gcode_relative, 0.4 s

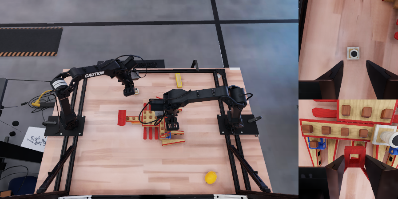R 9 -97 119, 0 0 -100, 100 7 0, 29. L 221 112 88, 6 -33 -94, -99 -16 -1, 36. Camera -301 15 1024, 42 0 -91, -1 -100 0

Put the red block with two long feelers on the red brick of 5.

T1 G91 G1 X6.1 Y1.6 Z-3.7 A0.0 B0.0 C-1.7 S0.0
T2 G91 G1 X0.0 Y0.0 Z0.0 A0.0 B0.0 C0.0 S36.8
